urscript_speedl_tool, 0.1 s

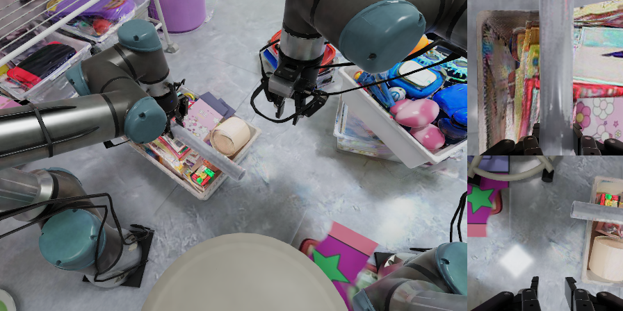R 101 459 387, -1 100 0, -85 -1 52, 35. L -202 609 470, 0 100 0, 63 0 78, 39. Camera 761, -4 85 53, 100 5 0

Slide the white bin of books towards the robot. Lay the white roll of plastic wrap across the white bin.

speedl(in_tool([0.000, 0.000, 0.000, 0.00, 0.00, 0.00]), a=5) # right
rq_move(155) # right
speedl(in_tool([0.000, 0.001, -0.004, 0.00, 0.00, 0.00]), a=5) # left
rq_move(254) # left
